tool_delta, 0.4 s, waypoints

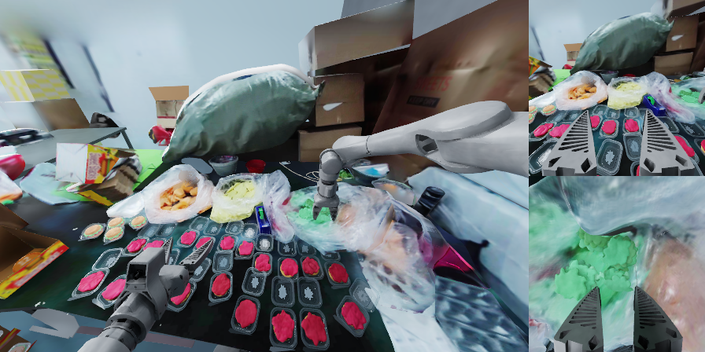R 297 588 526, 16 99 5, 97 -14 -18, 77. L -234 443 299, 0 35 94, 100 2 -1, 119. Base. Camera 657, 0 54 84, 100 0 0

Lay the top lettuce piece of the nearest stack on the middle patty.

R500502502499500500496 L500500500500500500501 B500500500
